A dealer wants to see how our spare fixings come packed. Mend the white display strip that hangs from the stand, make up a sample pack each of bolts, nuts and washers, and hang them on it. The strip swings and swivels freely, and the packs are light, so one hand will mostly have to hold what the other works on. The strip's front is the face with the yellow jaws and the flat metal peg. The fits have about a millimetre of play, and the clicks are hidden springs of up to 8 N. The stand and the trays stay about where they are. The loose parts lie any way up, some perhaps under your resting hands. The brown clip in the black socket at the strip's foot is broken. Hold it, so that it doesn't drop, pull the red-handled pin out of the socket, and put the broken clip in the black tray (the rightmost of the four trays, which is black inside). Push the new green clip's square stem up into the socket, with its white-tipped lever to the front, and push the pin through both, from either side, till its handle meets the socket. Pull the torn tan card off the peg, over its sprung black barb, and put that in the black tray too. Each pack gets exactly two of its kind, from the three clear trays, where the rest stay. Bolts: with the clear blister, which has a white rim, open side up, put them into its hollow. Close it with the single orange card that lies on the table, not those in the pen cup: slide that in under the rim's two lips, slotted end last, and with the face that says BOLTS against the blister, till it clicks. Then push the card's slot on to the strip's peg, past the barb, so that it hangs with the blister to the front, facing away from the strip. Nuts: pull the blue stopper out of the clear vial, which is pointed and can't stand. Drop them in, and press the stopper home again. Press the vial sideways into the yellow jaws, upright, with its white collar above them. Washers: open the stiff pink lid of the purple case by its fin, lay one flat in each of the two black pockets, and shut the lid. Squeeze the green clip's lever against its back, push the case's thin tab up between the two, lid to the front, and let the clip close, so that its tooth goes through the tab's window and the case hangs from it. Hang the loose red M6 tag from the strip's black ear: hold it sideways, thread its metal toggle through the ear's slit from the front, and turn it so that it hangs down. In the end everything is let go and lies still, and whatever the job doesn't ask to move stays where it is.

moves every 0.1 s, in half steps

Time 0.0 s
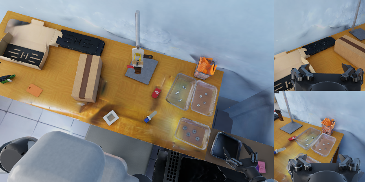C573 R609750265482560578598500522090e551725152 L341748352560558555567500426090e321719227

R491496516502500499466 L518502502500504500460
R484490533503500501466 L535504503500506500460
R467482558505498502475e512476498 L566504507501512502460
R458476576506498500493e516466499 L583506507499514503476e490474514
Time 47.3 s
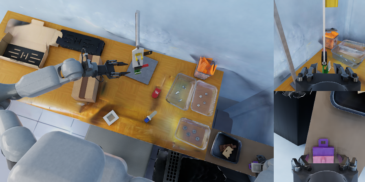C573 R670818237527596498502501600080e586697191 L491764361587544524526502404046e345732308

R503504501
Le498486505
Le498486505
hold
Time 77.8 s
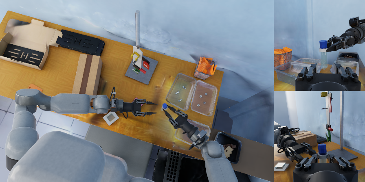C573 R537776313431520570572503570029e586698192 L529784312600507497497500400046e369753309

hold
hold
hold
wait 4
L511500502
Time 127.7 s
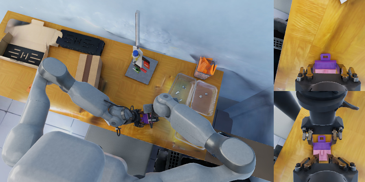C573 R519807303485599497484500599023e586685248 L515818302546588507485500599058e406718336

R499516496
R500508500
R500504500
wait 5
R500516500
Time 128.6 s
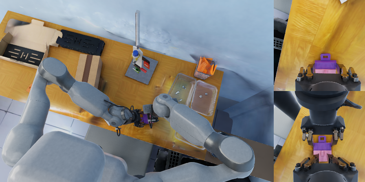C573 R519809303486599497484500599023e585685249 L515818302546588507485500599058e406718336

R497530499
R496532495
R496526495
R497518499
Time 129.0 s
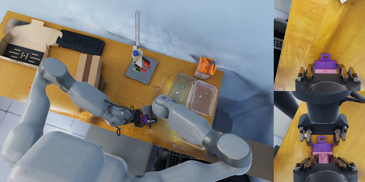C573 R519813303486599497484500599023e585687251 L515818302546588507485500599058e406718336

R499512498
R499504498
hold
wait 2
R500500500503498501495
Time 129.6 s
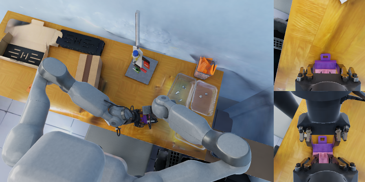C573 R519815303486599497484500599023e585688252 L515818302546588507485500599058e406718336

R500500500503498501495
R499500498500500500495
R500500500500500500495
R498498501500500500495
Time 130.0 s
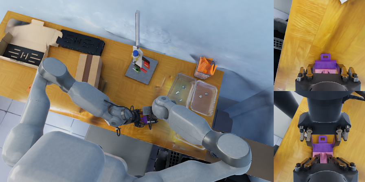C573 R519815303486599498484500599017e585688251 L515818302546588507485500599058e406718336

R498498501500500500495
R498498501500500500495
R498500501500500500495
R498500501501500502495
